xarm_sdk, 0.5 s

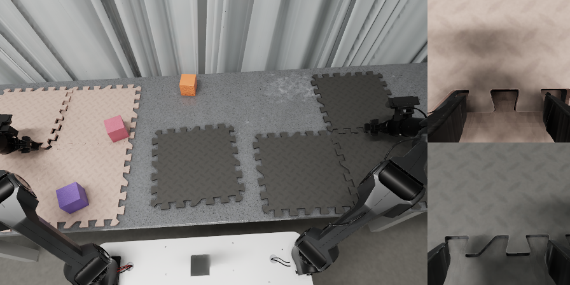R 377 -637 49, 60 -2 -80, -2 -100 1, 87. L 405 611 37, 47 -2 -88, -4 -100 0, 73. Camera -104 -34 795, 52 -2 -85, -7 -100 -2
right.set_servo_cartesian([376.8, -637.4, 49.2, 179.4, -37.2, -0.7])
right.set_gripper_position(745)
left.set_servo_cartesian([404.7, 610.7, 36.9, -179.8, -28.1, -2.4])
left.set_gripper_position(620)

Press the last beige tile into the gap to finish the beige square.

right.set_servo_cartesian([376.7, -637.5, 49.3, 179.4, -37.2, -0.7])
right.set_gripper_position(747)
left.set_servo_cartesian([402.1, 614.2, 28.9, -179.4, -28.0, -2.0])
left.set_gripper_position(533)
